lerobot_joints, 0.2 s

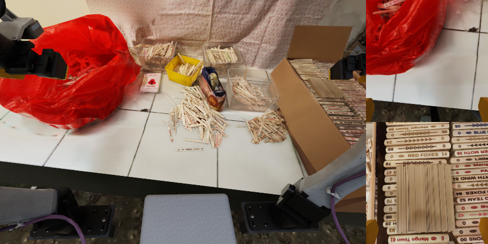R joints -43 104 109 -69 -20 -34, 349 -546 249, 54 -3 -84, -7 -100 -1, 93. L joints 12 77 97 -84 7 12, 270 340 301, 46 -2 -89, -2 -100 1, 93. Camera -78 10 548, 63 -4 -78, -3 -100 3
{"right_j1.pos": -42.9, "right_j2.pos": 103.5, "right_j3.pos": 108.9, "right_j4.pos": -68.6, "right_j5.pos": -20.4, "right_j6.pos": -33.6, "right_grip.pos": 100, "left_j1.pos": 12.4, "left_j2.pos": 76.6, "left_j3.pos": 97.3, "left_j4.pos": -84.2, "left_j5.pos": 6.9, "left_j6.pos": 12.0, "left_grip.pos": 100}

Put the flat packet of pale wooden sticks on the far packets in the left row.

{"right_j1.pos": -43.8, "right_j2.pos": 101.6, "right_j3.pos": 109.7, "right_j4.pos": -68.7, "right_j5.pos": -24.3, "right_j6.pos": -34.9, "right_grip.pos": 100, "left_j1.pos": 12.4, "left_j2.pos": 76.6, "left_j3.pos": 97.3, "left_j4.pos": -84.2, "left_j5.pos": 6.9, "left_j6.pos": 12.0, "left_grip.pos": 100}
